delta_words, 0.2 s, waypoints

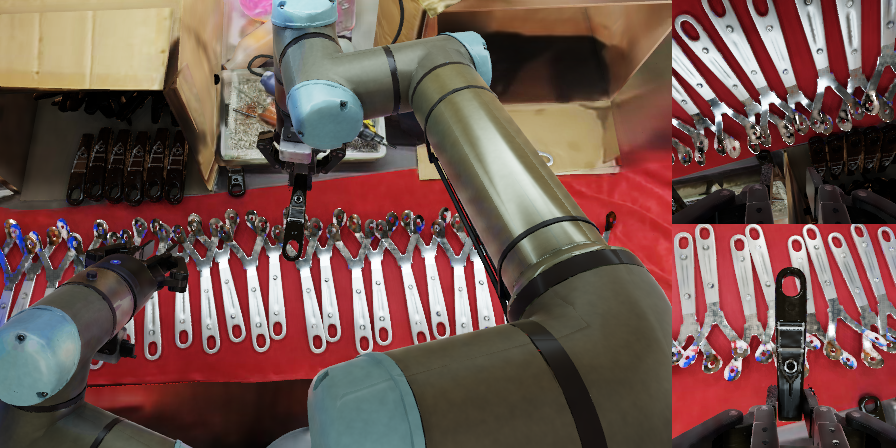R -57 772 379, -8 97 -23, -99 -6 9, 24. L -252 724 239, 6 80 60, -98 -8 20, 30. Camera 892, 0 93 36, 100 0 0

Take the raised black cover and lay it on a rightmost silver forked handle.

R right 134 down 16 away 17 tipaway 1 ccw 4 tipright 1 close 24 L right 0 tipaway 0 open 1
